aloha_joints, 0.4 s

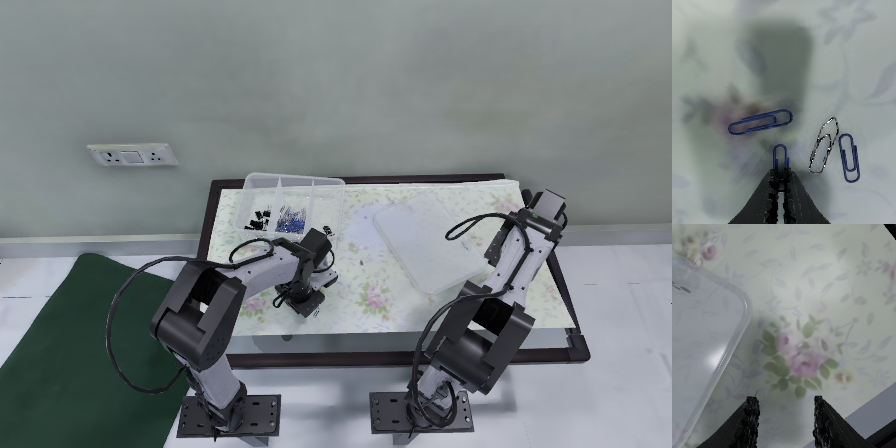R joints -37 87 70 -54 0 -1, 269 -407 136, 25 -20 -95, -61 -79 1, 30. L joints -32 98 54 -45 0 12, 236 51 13, 2 -1 -100, -70 -71 0, 6. Camera -153 -37 938, 56 0 -83, -2 -100 -2
[-0.558, 1.702, 0.948, -0.792, -0.003, 0.209, 0.06, -0.653, 1.526, 1.230, -0.940, 0.002, -0.009, 0.31]

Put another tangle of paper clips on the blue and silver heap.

[-0.559, 1.626, 1.083, -1.013, -0.002, 0.216, 0.03, -0.653, 1.526, 1.230, -0.940, 0.002, -0.009, 0.32]
